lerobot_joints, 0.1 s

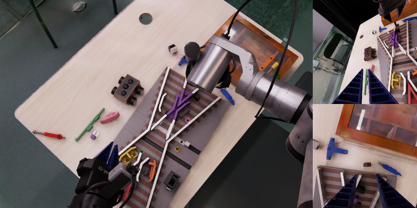R joints -48 -56 44 -77 -48 76 -8, 456 -401 76, 23 -30 -93, -79 -61 0, 43. L joints -37 44 -63 -132 -10 55 70, 372 -49 223, 68 -62 -40, -71 -41 -57, 12. Camera 169 -56 1024, 29 -16 -94, -48 -88 0
{"right_j1.pos": -47.7, "right_j2.pos": -56.0, "right_j3.pos": 43.7, "right_j4.pos": -77.0, "right_j5.pos": -48.3, "right_j6.pos": 75.7, "right_j7.pos": -8.0, "right_grip.pos": 42, "left_j1.pos": -36.8, "left_j2.pos": 43.8, "left_j3.pos": -63.3, "left_j4.pos": -132.2, "left_j5.pos": -9.9, "left_j6.pos": 55.0, "left_j7.pos": 69.7, "left_grip.pos": 12}

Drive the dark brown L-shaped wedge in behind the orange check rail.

{"right_j1.pos": -47.7, "right_j2.pos": -56.0, "right_j3.pos": 43.7, "right_j4.pos": -77.0, "right_j5.pos": -48.3, "right_j6.pos": 75.7, "right_j7.pos": -8.0, "right_grip.pos": 43, "left_j1.pos": -36.5, "left_j2.pos": 45.4, "left_j3.pos": -63.6, "left_j4.pos": -129.1, "left_j5.pos": -14.3, "left_j6.pos": 49.7, "left_j7.pos": 70.5, "left_grip.pos": 13}
